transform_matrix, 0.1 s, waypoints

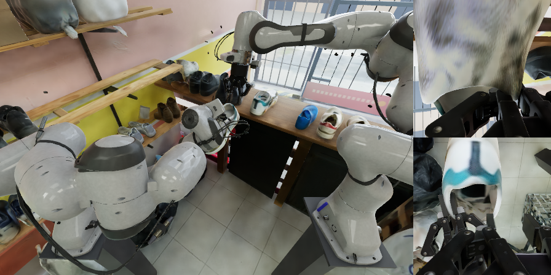R 438 -111 255, -20 10 -97, -55 -84 3, 40. L 469 -28 164, 82 -28 -49, 36 93 9, 13. Camera -331 -22 720, 74 5 -67, 3 -100 -4
right matrix: 0.812 -0.548 -0.201 0.438 -0.540 -0.836 0.100 -0.111 -0.223 0.027 -0.975 0.255; gripper: 0.040
left matrix: -0.434 0.365 0.824 0.469 0.250 0.927 -0.279 -0.028 -0.865 0.085 -0.494 0.164; gripper: 0.013

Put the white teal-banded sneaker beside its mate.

right matrix: 0.814 -0.546 -0.199 0.438 -0.537 -0.838 0.099 -0.110 -0.221 0.027 -0.975 0.204; gripper: 0.041
left matrix: -0.441 0.360 0.822 0.469 0.257 0.928 -0.268 -0.027 -0.860 0.093 -0.502 0.164; gripper: 0.000
